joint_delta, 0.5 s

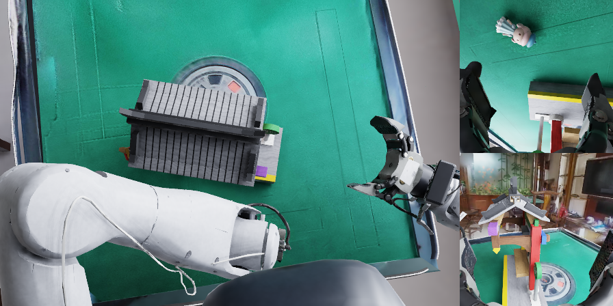R joints 77 21 -105 -106 -58 -29 -57, 339 -207 308, 45 81 37, 86 -51 8, 120. L joints -26 -89 39 -118 86 -40 -7, 212 -15 124, 0 -13 -99, 27 95 -12, 94. Camera 216 33 1147, 17 -2 -98, -13 -99 0

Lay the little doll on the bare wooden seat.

R500500500500500500500501 L530312533620680500609499
